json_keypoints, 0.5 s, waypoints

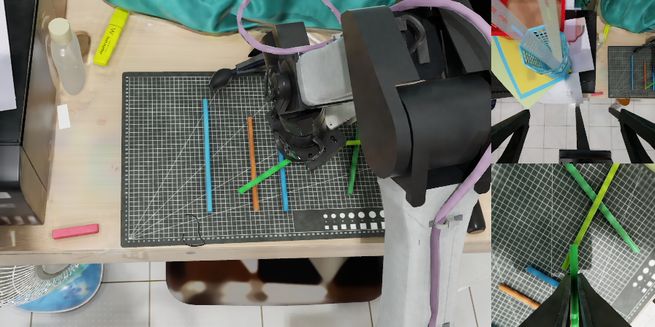R 374 -200 55, 15 -27 -95, -83 -56 3, 6. L 272 268 452, 47 2 -88, 3 -100 -1, 90. Camera -2 -1 845, 40 -12 -91, -5 -99 11
{"right": {"points": [355.9, -168.1, 168.7, 384.9, -193.0, 54.2, 363.2, -207.8, 54.9]}, "left": {"points": [215.7, 265.6, 558.4, 273.2, 212.9, 452.0, 270.5, 322.5, 452.6]}}

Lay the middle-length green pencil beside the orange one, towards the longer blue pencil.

{"right": {"points": [370.0, -112.9, 171.1, 415.3, -112.6, 59.5, 411.2, -132.2, 59.5]}, "left": {"points": [215.7, 265.7, 558.5, 273.4, 212.9, 452.2, 270.6, 322.5, 452.8]}}
